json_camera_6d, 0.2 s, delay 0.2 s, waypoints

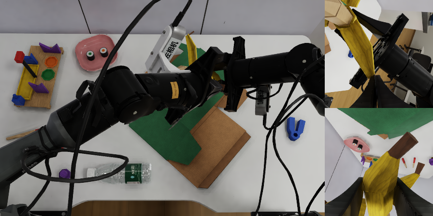R 108 -72 678, -68 2 73, -16 97 -18, 37. L 100 -43 564, 69 -11 71, 45 -71 -54, 0. Camera 856, 1 -39 -92
{"right": {"position": [0.108, -0.072, 0.678], "rotation": [0.714, 0.234, 0.660, -0.157, 0.972, -0.175], "gripper": 0.037}, "left": {"position": [0.100, -0.043, 0.564], "rotation": [-0.568, -0.692, 0.445, 0.447, -0.713, -0.540], "gripper": 0.000}}

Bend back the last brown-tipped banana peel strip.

{"right": {"position": [0.107, -0.072, 0.676], "rotation": [0.706, 0.241, 0.666, -0.159, 0.970, -0.181], "gripper": 0.000}, "left": {"position": [0.108, -0.039, 0.576], "rotation": [-0.576, -0.694, 0.431, 0.463, -0.712, -0.529], "gripper": 0.000}}
